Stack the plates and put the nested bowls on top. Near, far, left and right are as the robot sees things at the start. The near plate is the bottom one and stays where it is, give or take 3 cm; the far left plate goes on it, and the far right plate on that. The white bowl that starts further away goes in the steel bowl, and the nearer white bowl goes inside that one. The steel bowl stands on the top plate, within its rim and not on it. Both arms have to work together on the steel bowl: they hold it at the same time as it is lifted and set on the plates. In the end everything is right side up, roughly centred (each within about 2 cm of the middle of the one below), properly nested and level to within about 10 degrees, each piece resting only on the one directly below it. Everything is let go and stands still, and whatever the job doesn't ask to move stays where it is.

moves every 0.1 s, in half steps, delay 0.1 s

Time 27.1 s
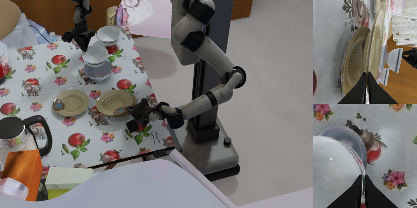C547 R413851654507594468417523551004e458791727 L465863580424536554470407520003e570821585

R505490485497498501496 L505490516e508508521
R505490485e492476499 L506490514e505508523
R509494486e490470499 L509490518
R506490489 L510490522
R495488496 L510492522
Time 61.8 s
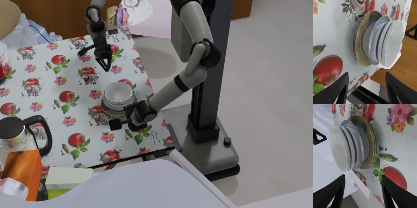C547 R442852625528559424478581555048e455773723 L467852564466559573476419554049e536760550

done
